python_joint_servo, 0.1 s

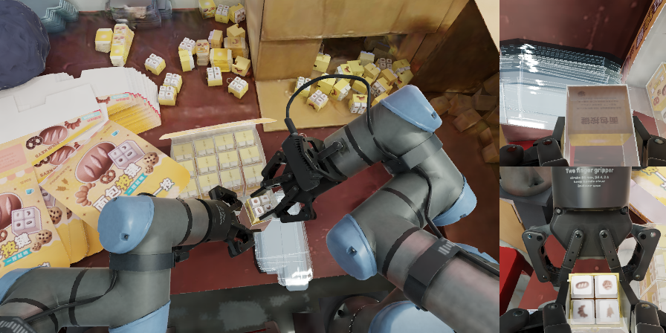R joints -59 -68 -145 -41 133 -68, 250 -65 180, -17 68 -71, 97 25 0, 42. L joints -96 -69 -157 -27 53 243, 246 -47 99, 17 -62 -77, 97 26 0, 51. Camera 72 3 747, 42 -9 -90, -10 -99 5
right.servo_j([-1.028, -1.190, -2.533, -0.709, 2.315, -1.184])
right.gripper.move(0.042)
left.servo_j([-1.672, -1.203, -2.747, -0.480, 0.931, 4.249])
left.gripper.move(0.051)

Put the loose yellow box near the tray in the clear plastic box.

right.servo_j([-1.019, -1.216, -2.554, -0.659, 2.311, -1.173])
right.gripper.move(0.001)
left.gripper.move(0.011)
